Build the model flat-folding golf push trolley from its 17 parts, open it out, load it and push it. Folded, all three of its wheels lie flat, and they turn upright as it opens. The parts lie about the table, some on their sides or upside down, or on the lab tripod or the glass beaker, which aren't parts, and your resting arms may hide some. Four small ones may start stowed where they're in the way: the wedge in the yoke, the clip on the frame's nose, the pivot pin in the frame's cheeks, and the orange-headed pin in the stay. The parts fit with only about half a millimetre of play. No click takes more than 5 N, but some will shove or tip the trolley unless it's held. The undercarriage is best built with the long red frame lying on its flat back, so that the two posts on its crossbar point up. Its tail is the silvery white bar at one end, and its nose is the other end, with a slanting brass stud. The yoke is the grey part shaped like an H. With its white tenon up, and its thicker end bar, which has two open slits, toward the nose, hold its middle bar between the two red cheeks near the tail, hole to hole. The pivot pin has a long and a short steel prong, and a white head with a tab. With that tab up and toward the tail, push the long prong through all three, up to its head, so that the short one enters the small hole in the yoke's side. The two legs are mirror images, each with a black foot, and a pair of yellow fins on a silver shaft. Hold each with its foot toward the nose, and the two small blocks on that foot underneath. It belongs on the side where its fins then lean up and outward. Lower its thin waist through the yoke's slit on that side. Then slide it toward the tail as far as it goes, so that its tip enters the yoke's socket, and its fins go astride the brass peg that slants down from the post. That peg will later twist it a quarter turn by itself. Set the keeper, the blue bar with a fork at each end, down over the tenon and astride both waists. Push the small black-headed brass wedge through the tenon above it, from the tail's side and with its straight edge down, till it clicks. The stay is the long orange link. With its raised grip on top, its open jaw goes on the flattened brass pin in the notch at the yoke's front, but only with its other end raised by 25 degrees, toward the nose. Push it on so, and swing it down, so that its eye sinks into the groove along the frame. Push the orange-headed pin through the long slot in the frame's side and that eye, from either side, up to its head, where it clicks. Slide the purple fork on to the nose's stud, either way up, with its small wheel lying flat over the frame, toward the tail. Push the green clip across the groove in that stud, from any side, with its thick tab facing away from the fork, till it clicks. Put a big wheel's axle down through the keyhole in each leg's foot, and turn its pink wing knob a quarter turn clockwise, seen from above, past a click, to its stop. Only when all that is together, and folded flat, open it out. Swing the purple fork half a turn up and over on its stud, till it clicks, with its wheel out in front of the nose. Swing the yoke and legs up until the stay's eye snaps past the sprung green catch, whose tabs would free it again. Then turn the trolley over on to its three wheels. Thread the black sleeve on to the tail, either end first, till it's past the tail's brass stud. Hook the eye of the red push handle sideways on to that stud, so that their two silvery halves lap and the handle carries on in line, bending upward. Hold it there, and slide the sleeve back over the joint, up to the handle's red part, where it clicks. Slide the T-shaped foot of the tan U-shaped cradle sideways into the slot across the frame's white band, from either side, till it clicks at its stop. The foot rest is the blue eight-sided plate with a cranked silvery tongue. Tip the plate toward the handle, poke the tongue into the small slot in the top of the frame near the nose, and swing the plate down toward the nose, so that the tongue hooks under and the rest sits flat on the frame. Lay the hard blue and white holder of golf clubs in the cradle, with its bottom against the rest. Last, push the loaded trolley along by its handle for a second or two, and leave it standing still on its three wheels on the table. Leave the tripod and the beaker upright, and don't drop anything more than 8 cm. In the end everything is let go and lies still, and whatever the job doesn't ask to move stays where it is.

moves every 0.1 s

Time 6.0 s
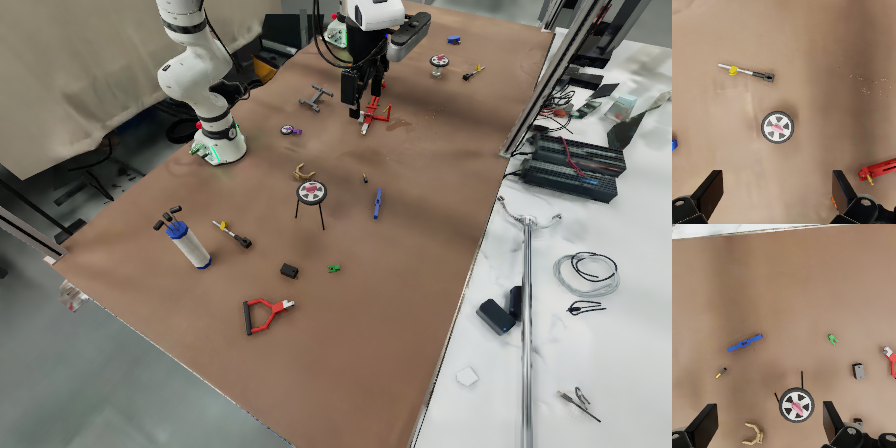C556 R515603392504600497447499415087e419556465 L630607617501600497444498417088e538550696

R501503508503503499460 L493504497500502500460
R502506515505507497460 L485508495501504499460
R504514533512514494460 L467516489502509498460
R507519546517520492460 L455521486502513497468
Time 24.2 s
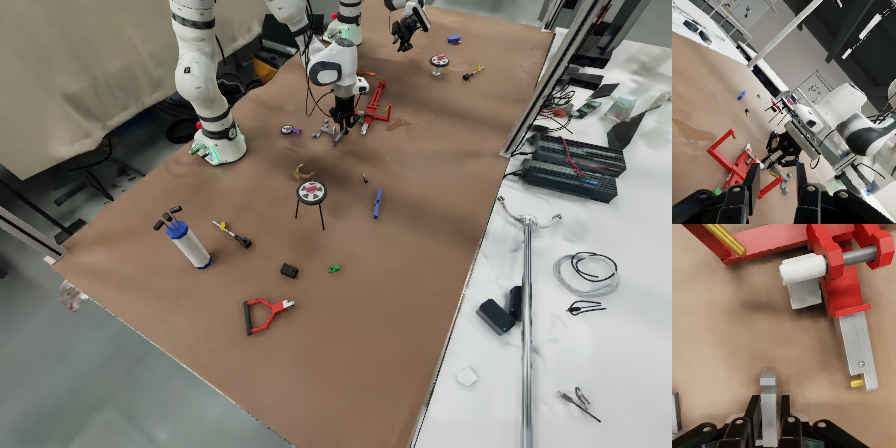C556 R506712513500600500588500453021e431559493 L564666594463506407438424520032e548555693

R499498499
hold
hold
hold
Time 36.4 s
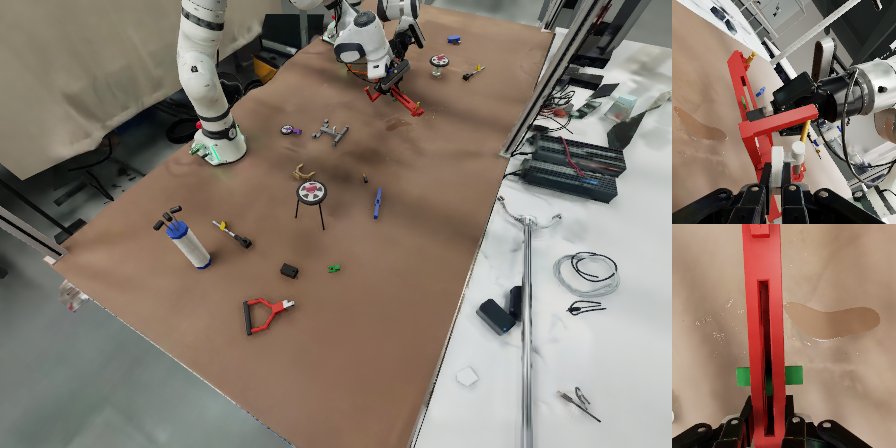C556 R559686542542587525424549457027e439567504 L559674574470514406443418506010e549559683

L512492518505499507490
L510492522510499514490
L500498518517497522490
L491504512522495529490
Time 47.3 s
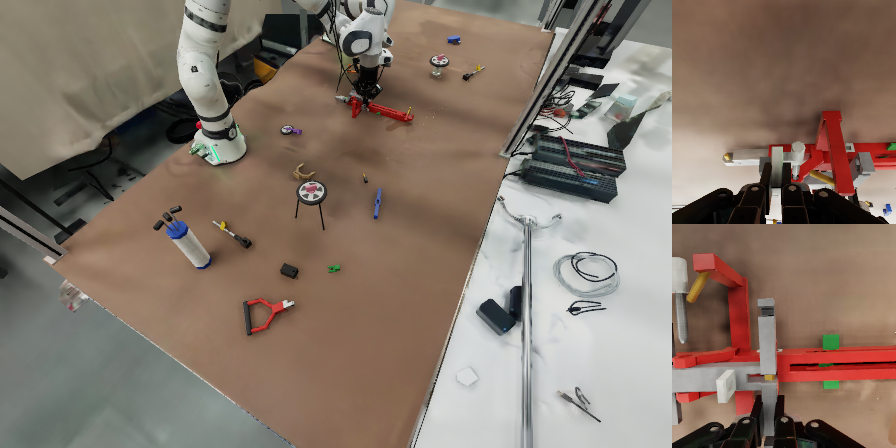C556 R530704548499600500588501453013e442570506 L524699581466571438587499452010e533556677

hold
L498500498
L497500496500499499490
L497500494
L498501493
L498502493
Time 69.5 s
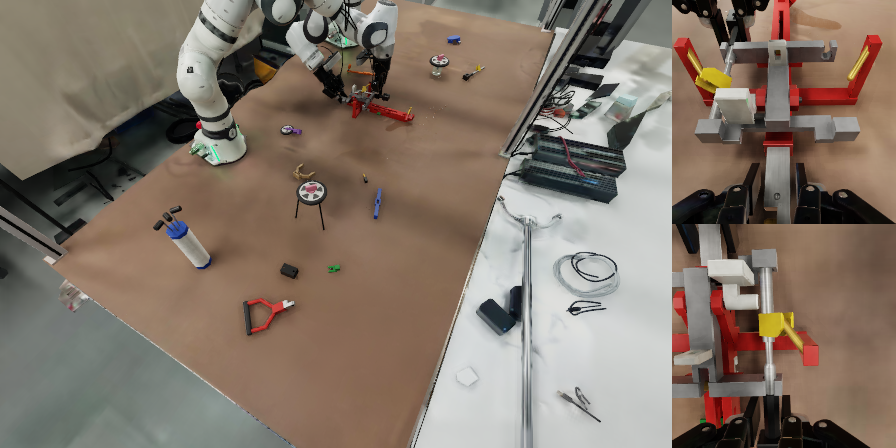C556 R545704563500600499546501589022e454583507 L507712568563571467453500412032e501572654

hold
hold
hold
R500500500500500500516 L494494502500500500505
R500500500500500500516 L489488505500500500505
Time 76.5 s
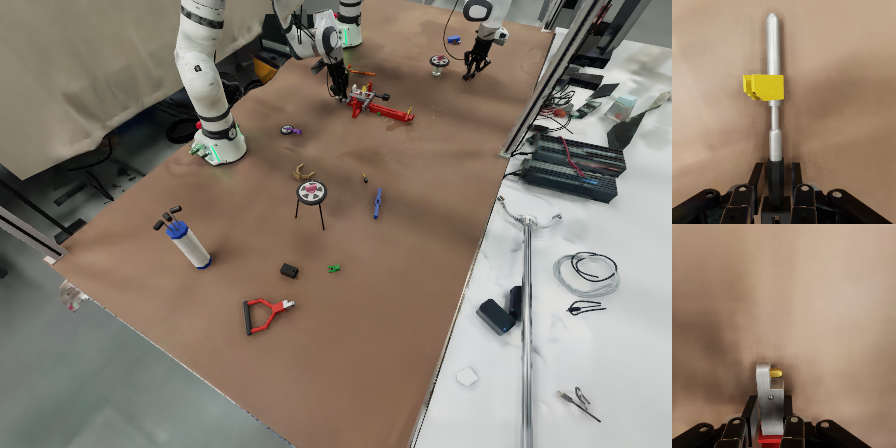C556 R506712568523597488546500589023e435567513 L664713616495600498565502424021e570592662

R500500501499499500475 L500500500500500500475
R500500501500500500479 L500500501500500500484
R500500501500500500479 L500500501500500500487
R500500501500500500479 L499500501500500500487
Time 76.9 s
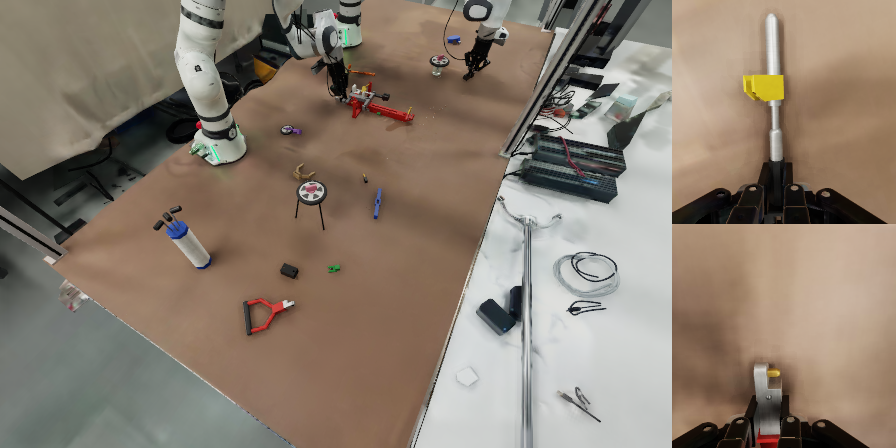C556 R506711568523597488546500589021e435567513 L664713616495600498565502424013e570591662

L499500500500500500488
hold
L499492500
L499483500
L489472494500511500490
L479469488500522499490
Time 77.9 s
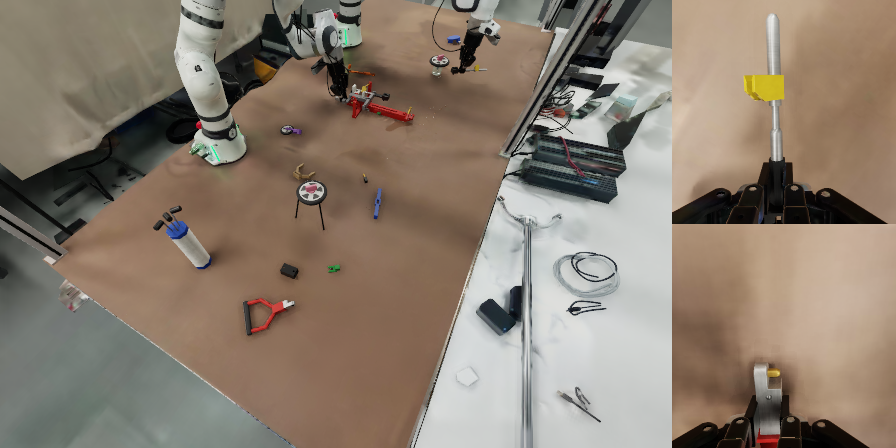C556 R506711568523597488546500589021e435567513 L644701603496600498501498400013e560577664

L460494476499539499490
L460495475499539498490
L460496475499539498490
L459496475499540498490
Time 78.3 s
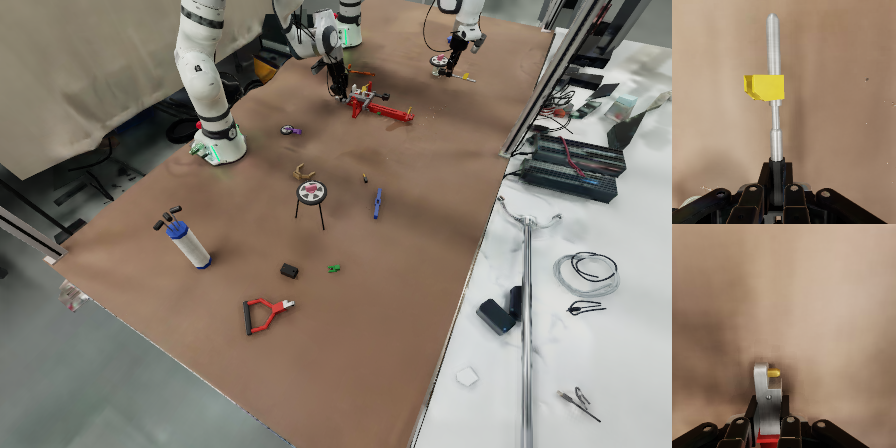C556 R506711568523597488546500589021e435567513 L626699592498600499442498418012e554572665

L460496475499540499490
L461496476499539499490
L460496475499539499490
L459496474500539499490
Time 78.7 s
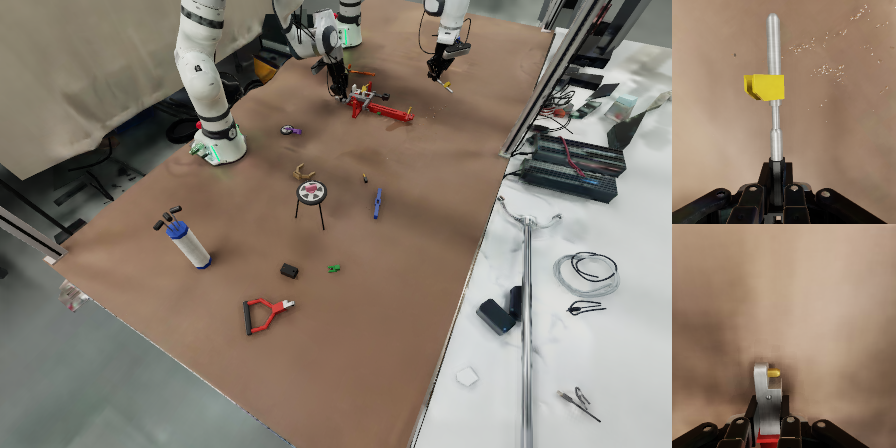C556 R506711568523597488546500589021e435567513 L608697581498600499406498467012e550570665

L460496475500539499490
L461495475500539499490
L461495476500539499490
L460496475500539499490
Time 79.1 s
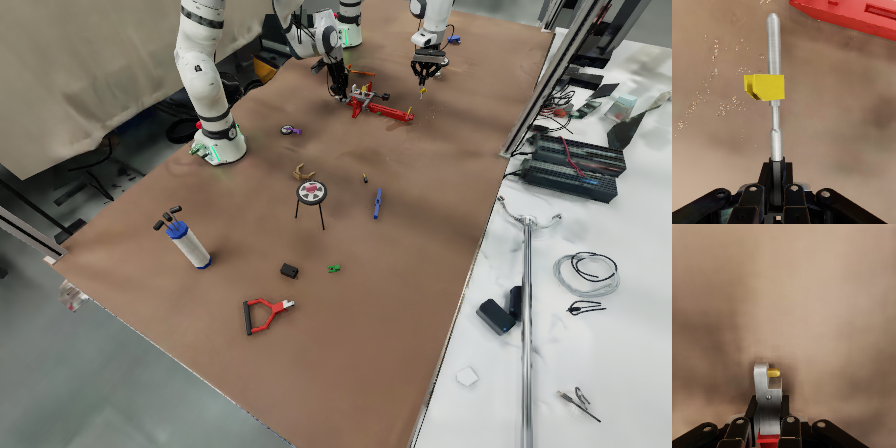C556 R506711568523597488546500589021e435567513 L593696571500600499402500521012e547569664

L459496474501539499490
L461496474501539499490
L462497473501540499490
L461497474501540499490
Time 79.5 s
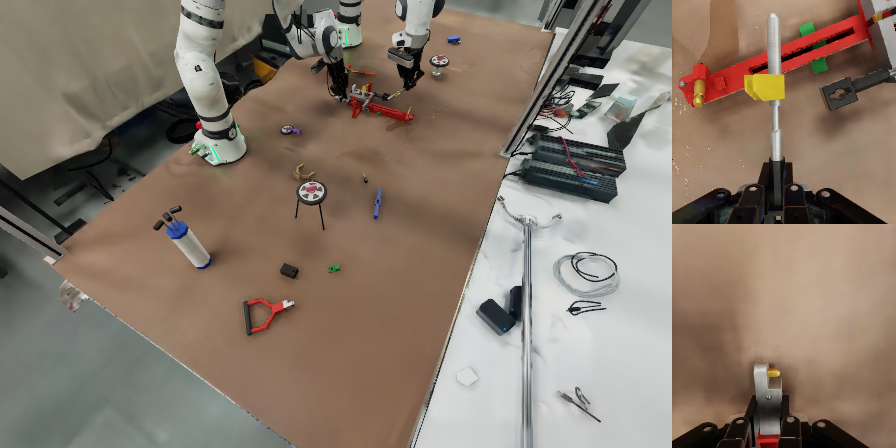C556 R506711568523597488546500589021e435567513 L575694560501600499433501574012e545570661

L461497474501539499490
L461497473501539500490
L461498473502539500490
L461499473502539499490
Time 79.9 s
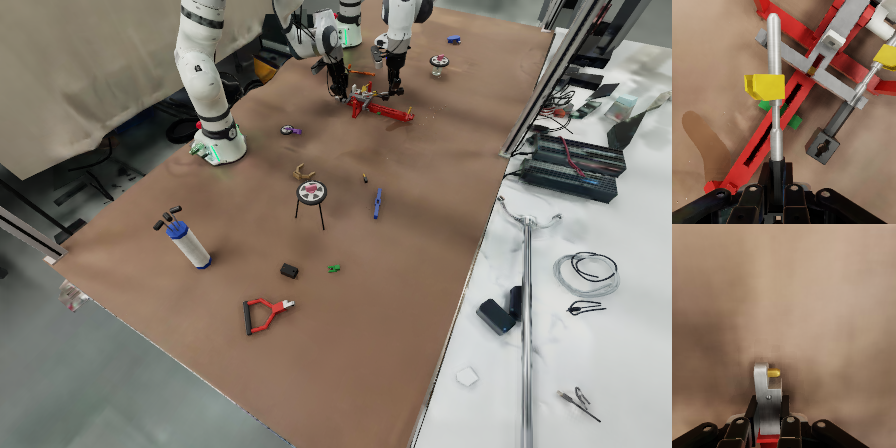C556 R506711568523597488546500589021e435567513 L557693549502600499488501599012e543574656

L460499472502539499490
L461500473502539499490
L474514480502528500490
L485527487501516500490
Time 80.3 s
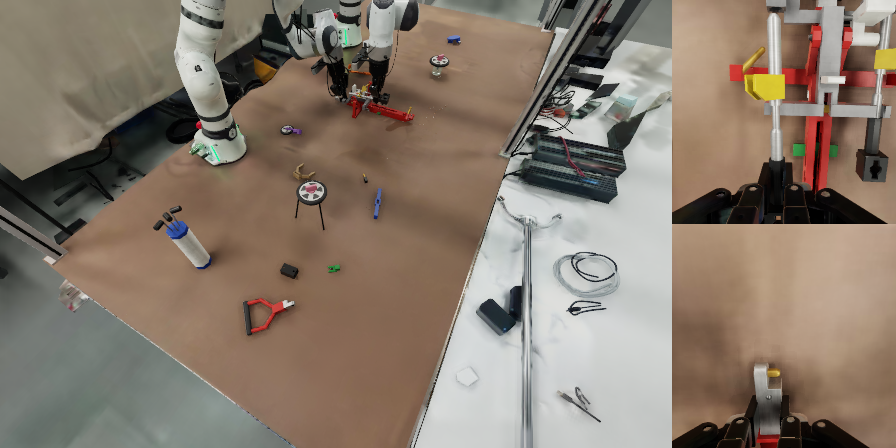C556 R506711568523597488546500589021e435567513 L539695538503600500544498590012e541581649

L496523494500507500490
L501509496
L502497500
L501499501
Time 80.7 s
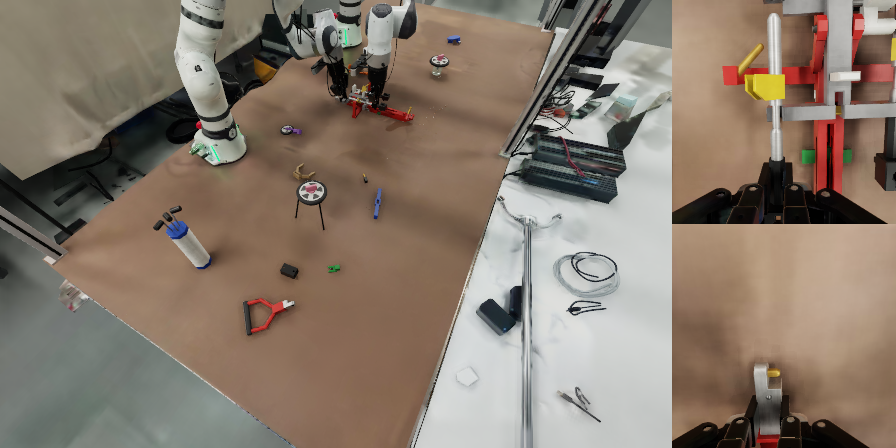C556 R506711568523597488546500589021e435567513 L539699536503600500547499588012e541585647

hold
hold
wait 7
L500503500501499500490
L501505501502498501490
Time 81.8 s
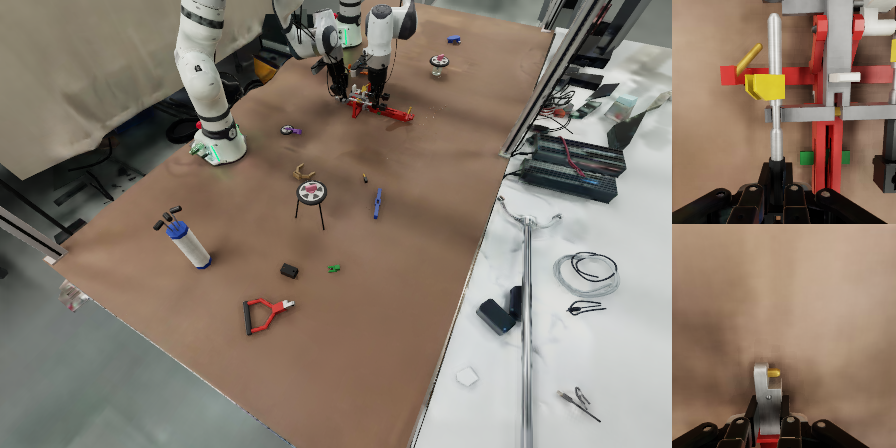C556 R506711568523597488546500589021e435567513 L539700537503600501546498589012e541585646

L500508500
L500508500
L499509500
L500509499
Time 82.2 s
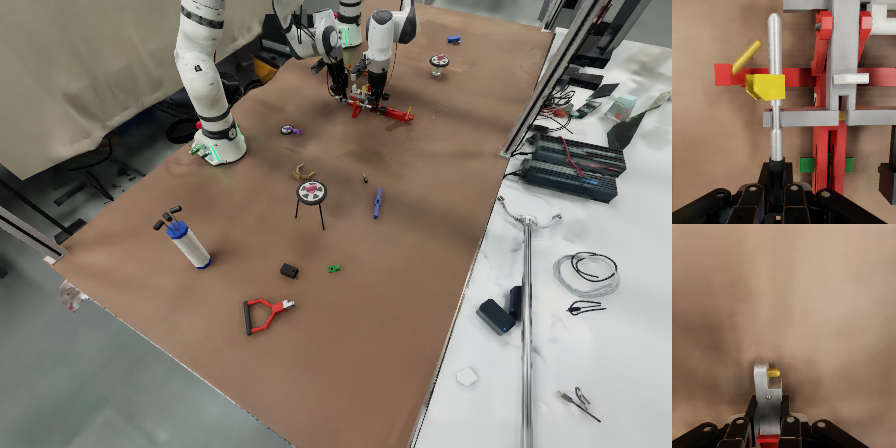C556 R506711568523597488546500589021e435567513 L539704537502600502545497589013e541587645

L497505501
L494501502
L492499504
L492499505
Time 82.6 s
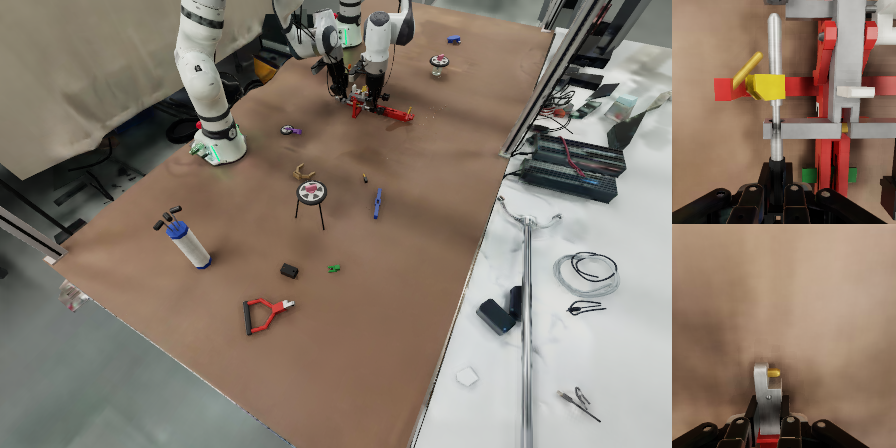C556 R506711568523597488546500589021e435567513 L537705538502600502545497589013e541587645

L496500503
L496499503
L495499503
L495499503
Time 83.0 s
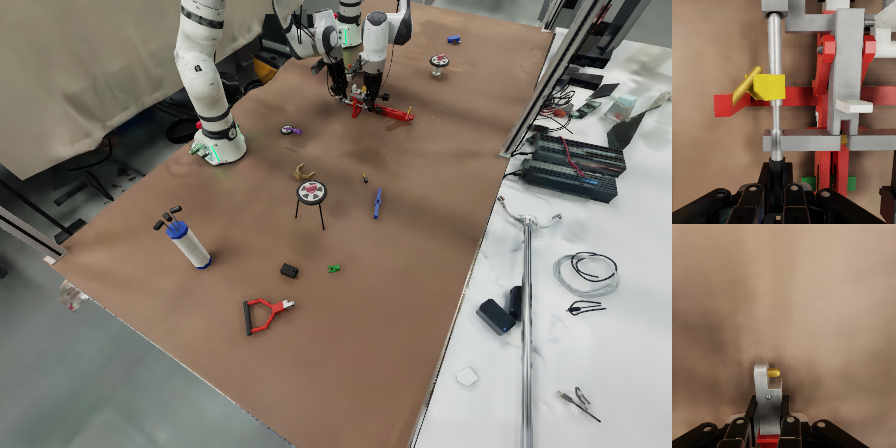C556 R506711568523597488546500589021e435567513 L535705539502600502545497589013e540586645

L495499503
L495500503
L495500503
L497499502
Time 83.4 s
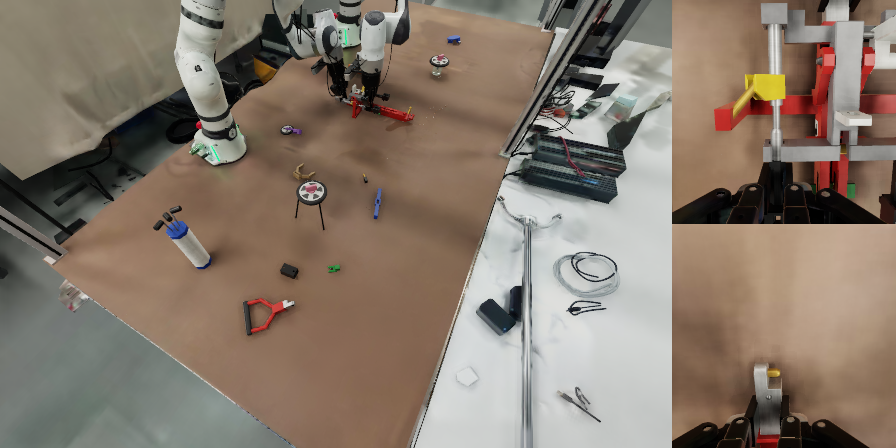C556 R506711568523597488546500589021e435567513 L533705540502600502545497589013e540585646

hold
hold
hold
hold
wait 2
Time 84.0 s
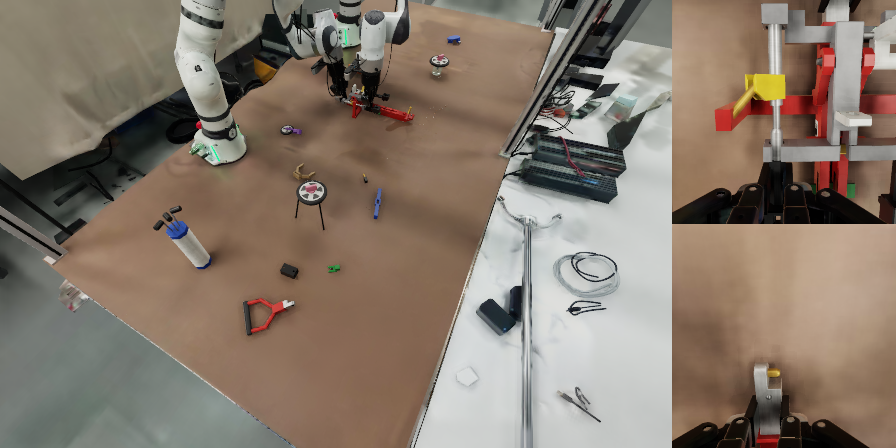C556 R506711568523597488546500589021e435567513 L533705540502600502545497589013e540585646

hold
R501500499500500500514 L499500501500500500514
R501500499500500500511 L499500501500500500511
R501500499500500500511 L499500501500500500511
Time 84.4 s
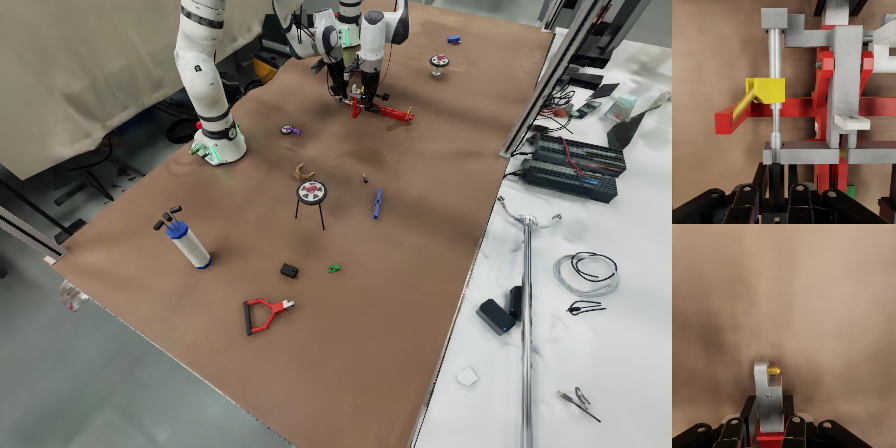C556 R506711568523597488546500589029e435567513 L532705540502600502545497589022e540585646

hold
R498502501
hold
hold
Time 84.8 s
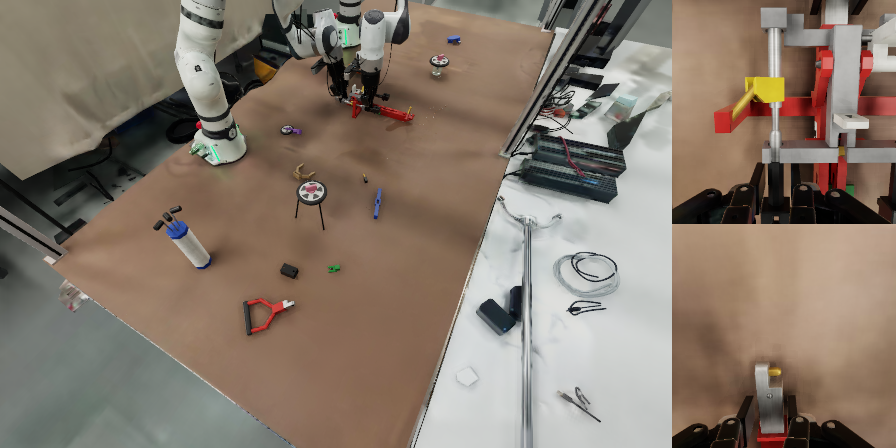C556 R506711568523597488546500589032e435567513 L533705540502600502545498589023e540585646

hold
hold
R499492501500500500511 L500492499
R497484502500500500511 L500484499
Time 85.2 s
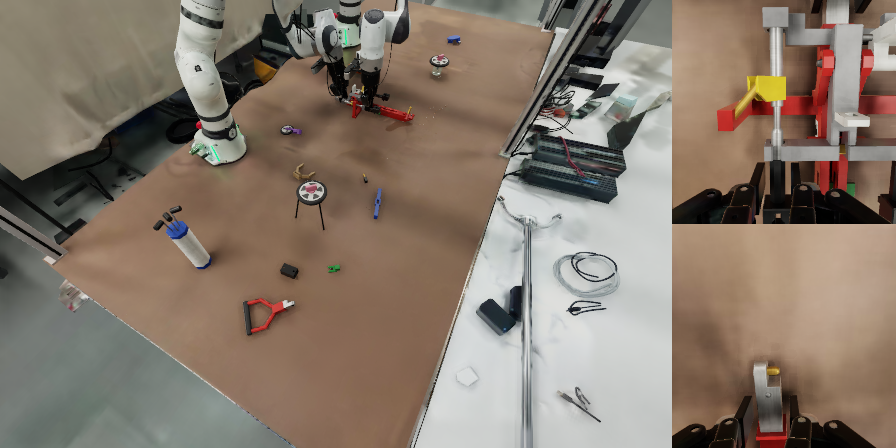C556 R506710569523597488546500589039e434566512 L533703540503600501545498589023e540583647

R496471491503510499508 L510471510501495500500
R496464479505520499500 L520465520501490500500
R501467461508530499500 L535471533500485501500
R504475454509537499500 L539482540499481501500
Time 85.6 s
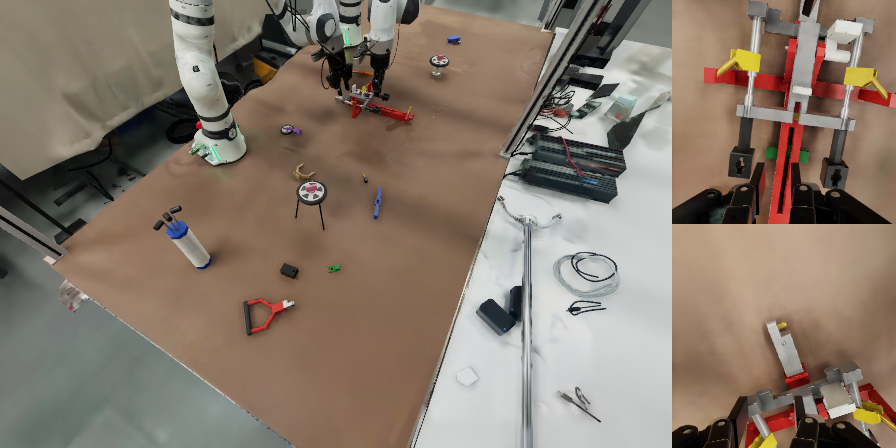C556 R507696558521597489575491566043e425558505 L544691548503600502529497596023e541574656

R506481450509537498500 L542490542499481501500
R507481453509537498500 L542489541499481501500
R506481453509538498500 L541487540499480501500
R508481452508538499500 L542488540499481500500
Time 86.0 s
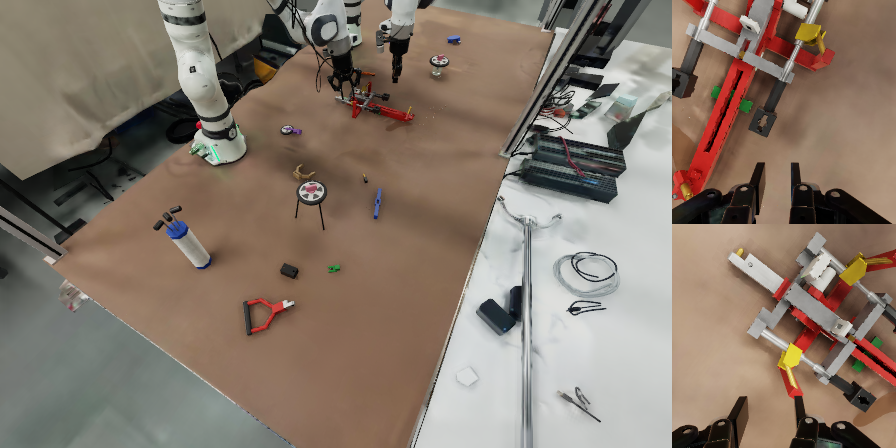C556 R511689537518598491598483511043e417553497 L563686566502600501499499600023e543564669

R507482451508538499500 L541489540499481500500
R507481452508538499500 L541489539499481501500
R507482451507538500500 L542489539499481501500
R507484452506538500500 L542489539499480501500
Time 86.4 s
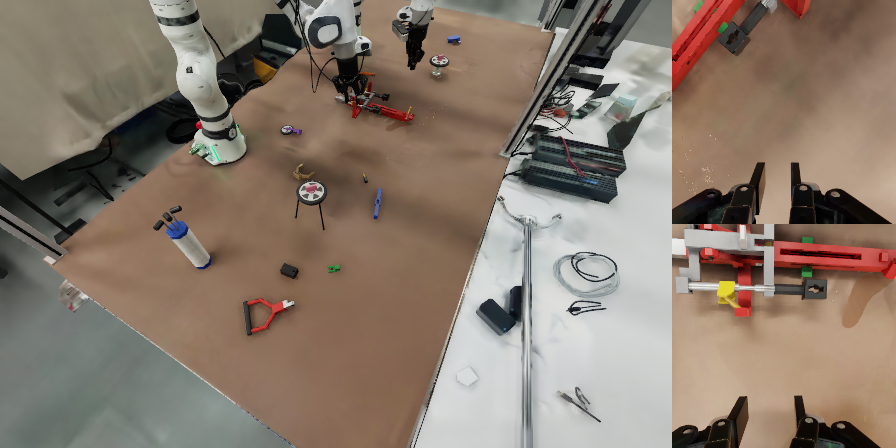C556 R515681516514599493586484452043e411550492 L582681582501600501470500595023e542557679

R509486452506539500500 L541489539499481501500
R508487451506539500500 L541488539500481501500
R509490449506538500500 L540489538500481501500
R509493450505538500500 L538490535500483501500
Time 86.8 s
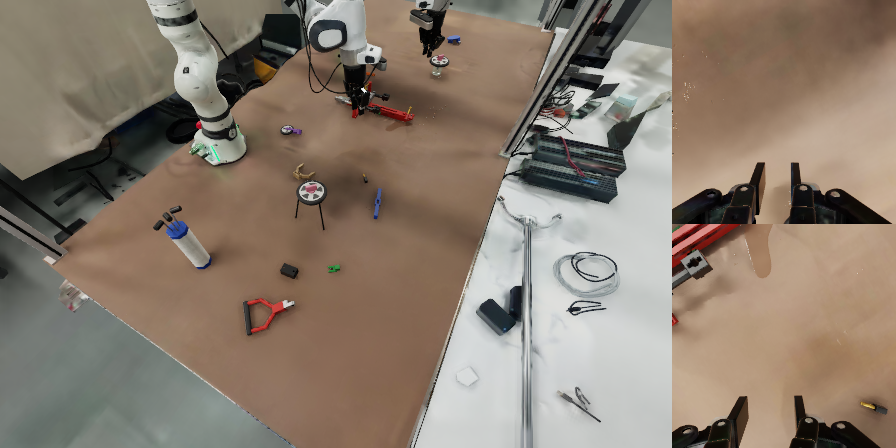C556 R519676494511599494543490410043e410550487 L601676598500600500444500583023e542554686

R509498450505539501500 L525493525500488500500
R510500450505539501500 L515495516500492500500
R511503450504538501500 L502498505500497501500
R510505450504538502500 L500499502
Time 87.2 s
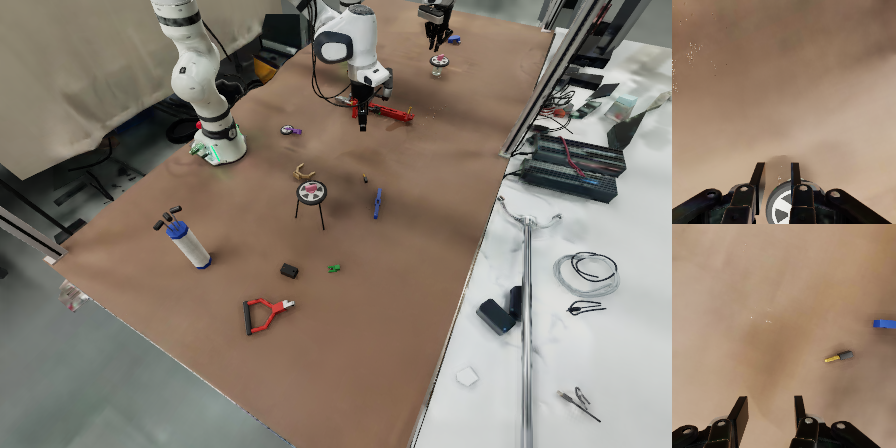C556 R523677472507600496484497401043e415552484 L607675604500600500436500577023e542553689

R511508451504539502500
R512509450503539502500
R511510451502539502500
R511510452503539502500
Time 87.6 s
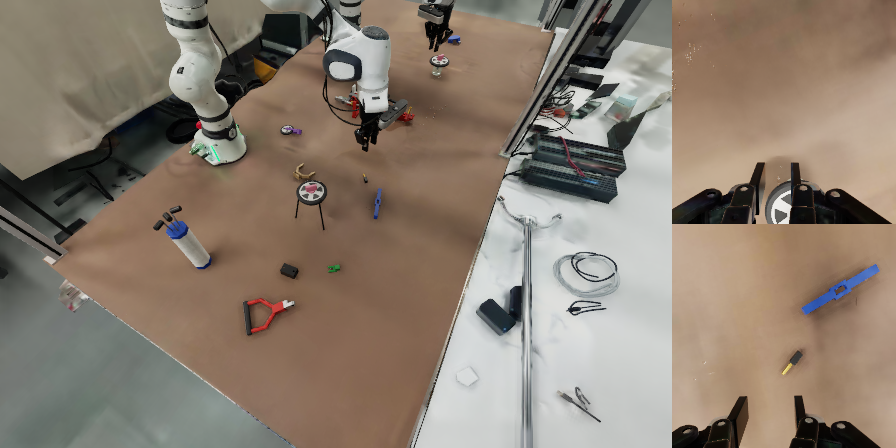C556 R527680452503600498436500423043e424555480 L607675604500600500436500577023e542553689

R511510450503539502500
R511511450502539503500
R512511451501539503500
R513511452501538503500
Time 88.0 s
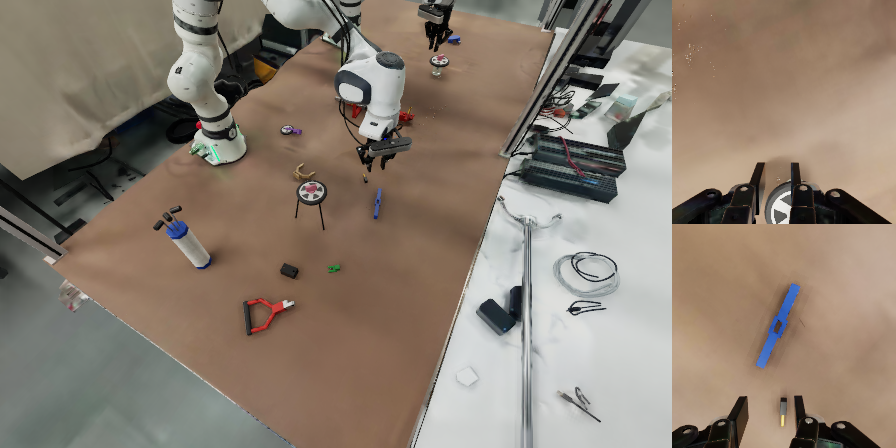C556 R531685431500600500403500474043e435562475 L607675604500600500436500577023e542553689

R511513454501536503500
R510516457501535503500
R506518477500519501500
R503518494500504500500
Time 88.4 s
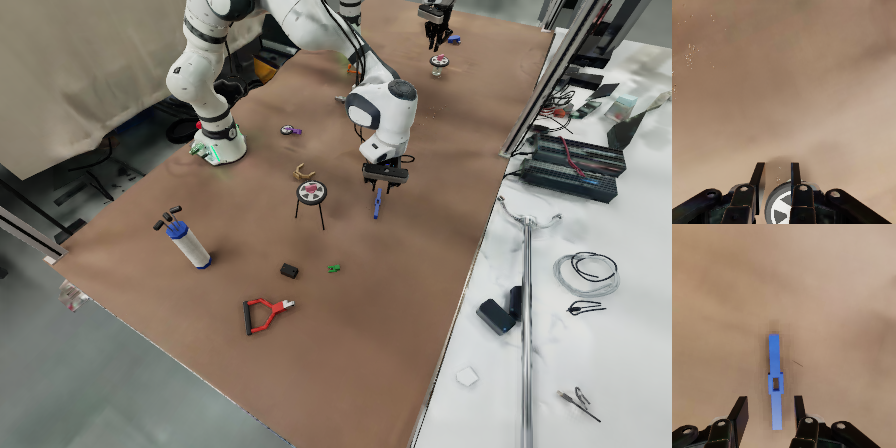C556 R534693414497600502402496519043e445572470 L607675604500600500436500577023e542553689

R500509504
R500502501
hold
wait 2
R499505500
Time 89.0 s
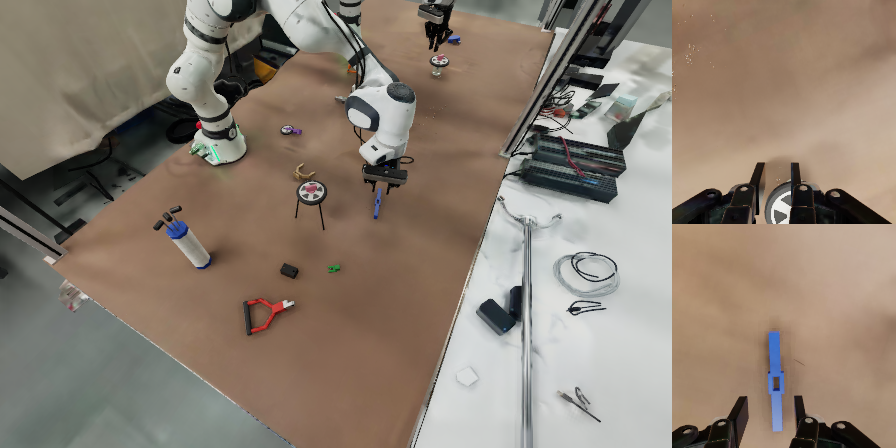C556 R534695414497600502402497519043e446573470 L607675604500600500436500577023e542553689

R499510501
R499524501
R500534501499499500500
R500532500
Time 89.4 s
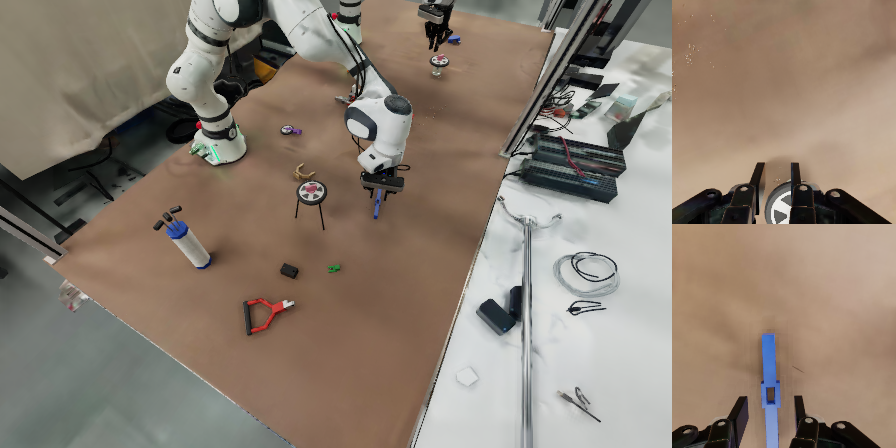C556 R534705415496600501402496519043e449576469 L607675604500600500436500577023e542553689

R501523500
R501509500
R501505499
R501503500
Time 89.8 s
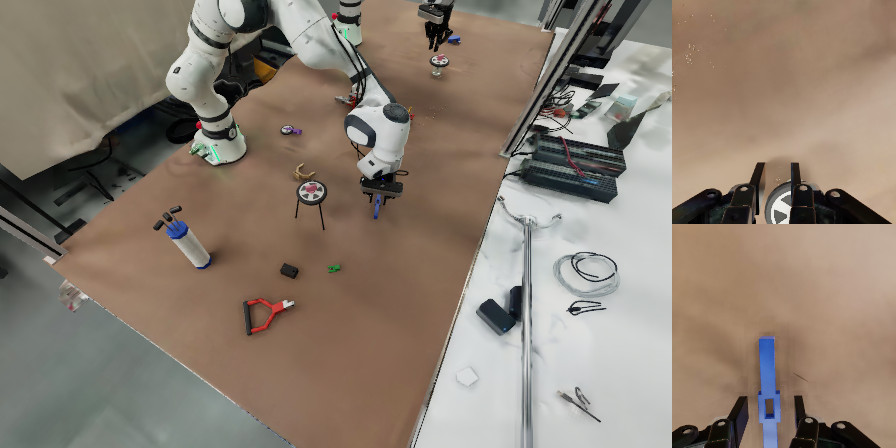C556 R533709415497600501402496519043e451578469 L607675604500600500436500577023e542553689

R501502500
hold
hold
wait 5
R500500500500500500460
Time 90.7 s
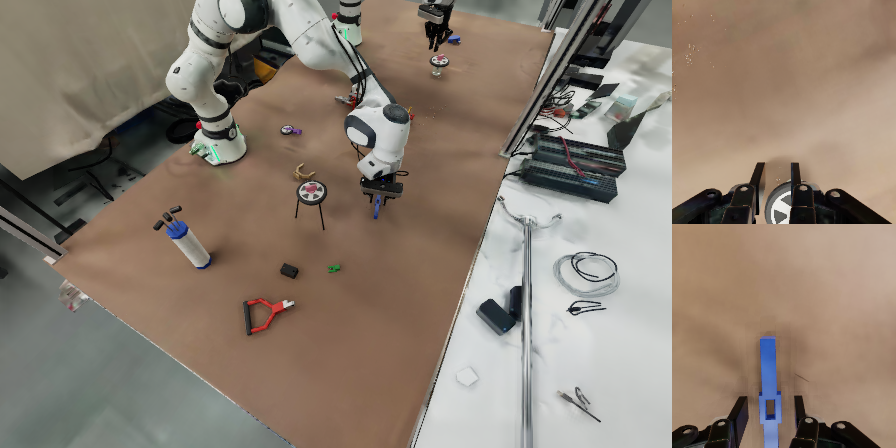C556 R534710415497600501402497518041e451578469 L607675604500600500436500577023e542553689

R500500500500500500460
R500500500500500500460
R500500500500500500471
R500500500500500500480
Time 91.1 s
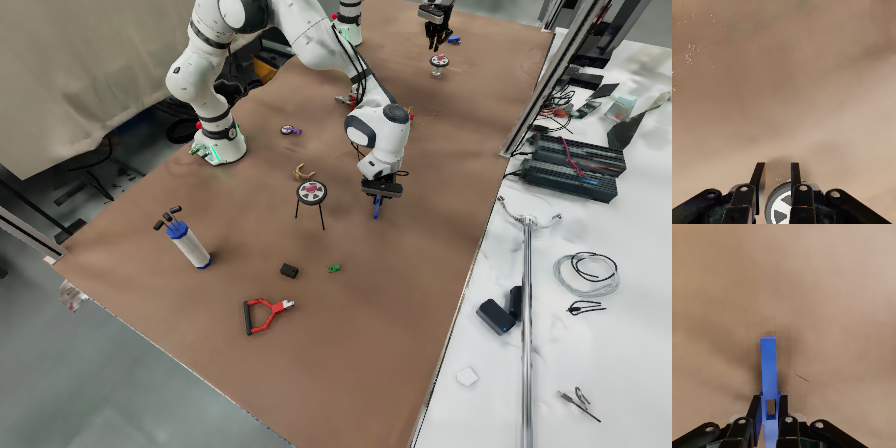C556 R534710415497600501402497518018e451578469 L607675604500600500436500577023e542553689

R500500500500500500482
R500500500500500500482
R500500500500500500482
R500492500
R500483500
R498472516500491500490
R496467530500482501490
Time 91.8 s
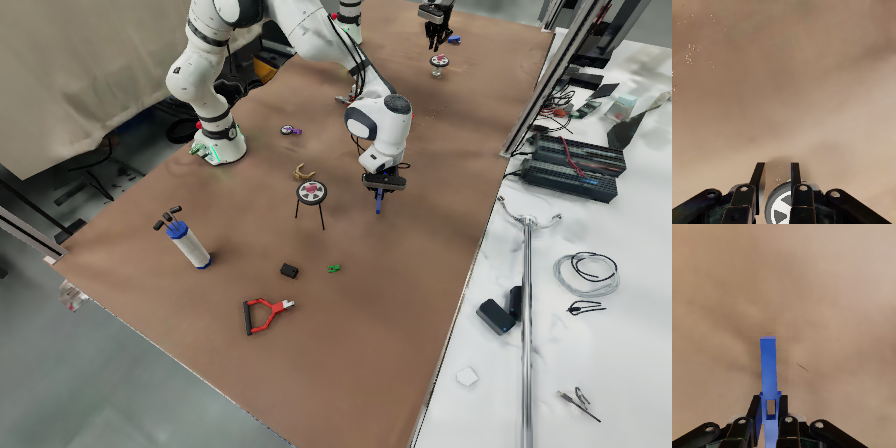C556 R534702418497600501400497509018e448574470 L607675604500600500436500577023e542553689

R495476551500474500490
R494486557500468500490
R493494560500467499490
R494494559500467499490
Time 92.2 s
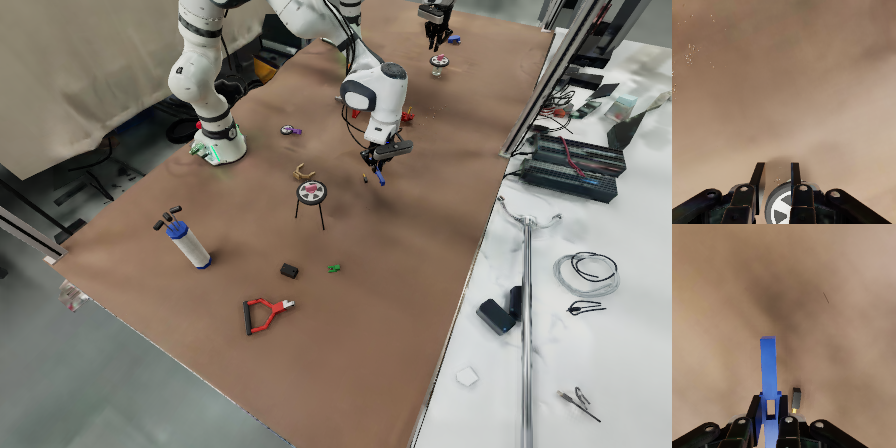C556 R533696443497600501408498461018e440566477 L607675604500600500436500577023e542553689

R494493558500467499490
R495494558500467499490
R495494558500467499490
R494494558500467499490
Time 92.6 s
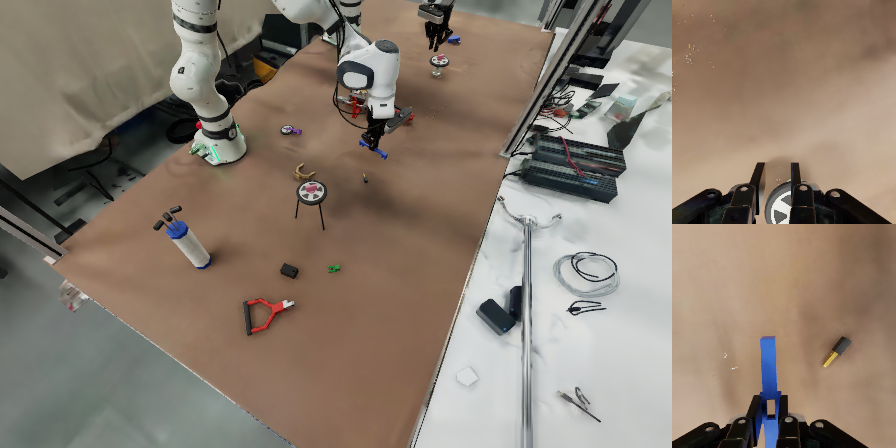C556 R532693469498600501439500421018e434561483 L607675604500600500436500577023e542553689

R495494558499467499490
R495494558499467499490
R495494558499467499490
R495494557500467499490
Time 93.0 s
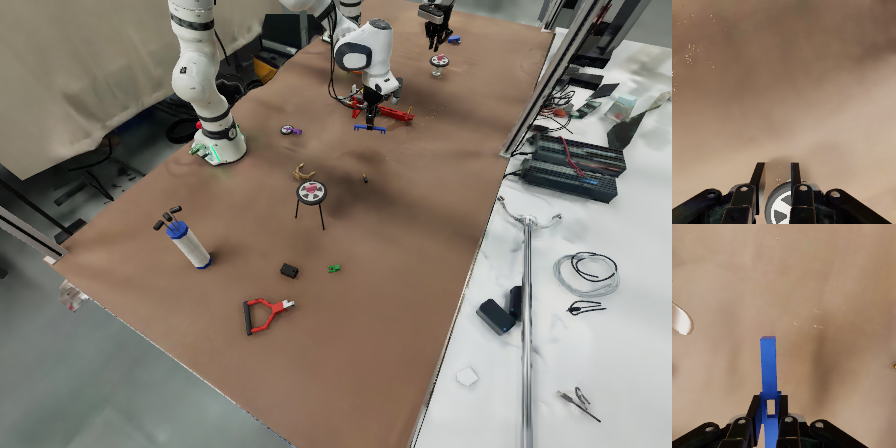C556 R530691495500600500486500401018e431559488 L607675604500600500436500577023e542553689

R496494558499467499490
R496494558499467499490
R497494558499467500490
R497494557499468500490
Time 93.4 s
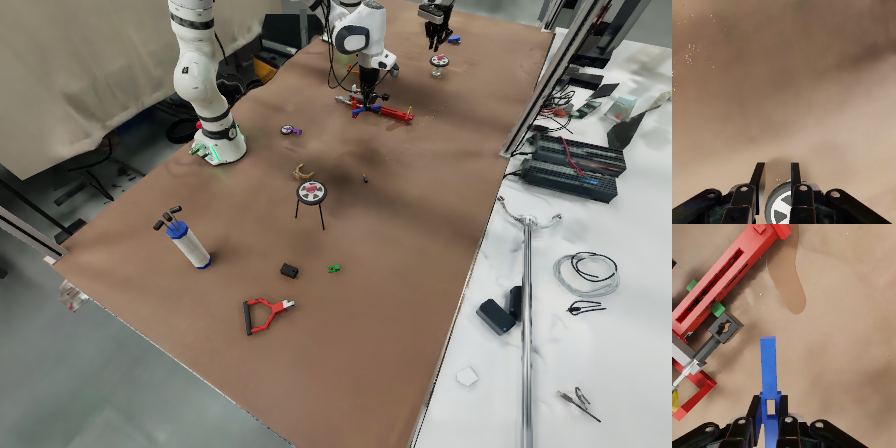C556 R529688521501600500537499407018e431559493 L607675604500600500436500577023e542553689

R498495557498467500490
R497495558498467500490
R497496558498467500490
R499498557499467500490
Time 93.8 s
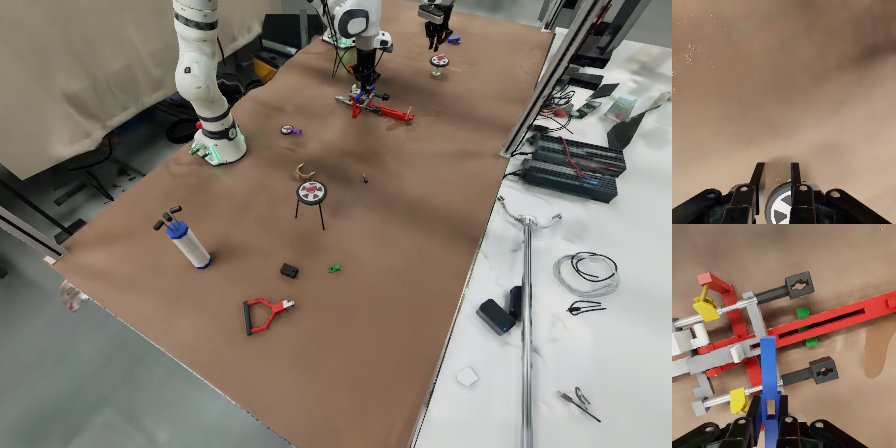C556 R527686547502600499578497437018e434562498 L607675604500600500436500577023e542553689

R499510543499476500490
R500521528499484500490
R501518509499492500490
R501508503
